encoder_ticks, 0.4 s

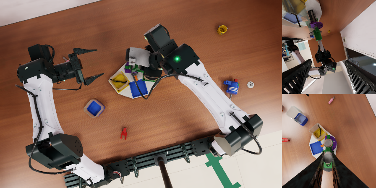R joints 22 113 102 -58 -23 -44, 398 -17 176, 17 47 -86, 94 -34 0, 18. L joints 6 129 113 -78 73 -69, 441 135 206, 8 -96 -28, 96 -1 28, 84. Camera 263 22 888, 4 -1 -100, -26 -97 0
2295,3334,3204,1389,1785,1550,18,2116,3521,3331,1158,2874,1268,84

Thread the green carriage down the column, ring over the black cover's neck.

2295,3332,3158,1437,1780,1559,15,2116,3521,3331,1158,2874,1268,84
